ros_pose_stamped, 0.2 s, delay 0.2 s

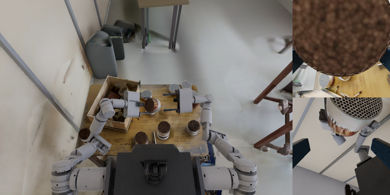R 471 -93 401, -18 97 13, -74 -5 -68, 94. L 480 12 352, 26 -80 -54, -88 4 -47, 93. Camera -121 28 1362, 55 0 -84, -1 -100 -1
right_pose: {position: {x: 0.4707, y: -0.0934, z: 0.4009}, orientation: {x: -0.626, y: 0.206, z: 0.363, w: 0.659}}
right_gripper: {position: 0.0937}
left_pose: {position: {x: 0.4796, y: 0.0119, z: 0.3525}, orientation: {x: 0.528, y: -0.703, z: 0.452, w: 0.155}}
left_gripper: {position: 0.0926}

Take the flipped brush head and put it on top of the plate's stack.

right_pose: {position: {x: 0.4818, y: -0.1096, z: 0.4133}, orientation: {x: -0.684, y: 0.112, z: 0.307, w: 0.653}}
right_gripper: {position: 0.0940}
left_pose: {position: {x: 0.4797, y: 0.0120, z: 0.3525}, orientation: {x: 0.527, y: -0.703, z: 0.452, w: 0.155}}
left_gripper: {position: 0.0886}
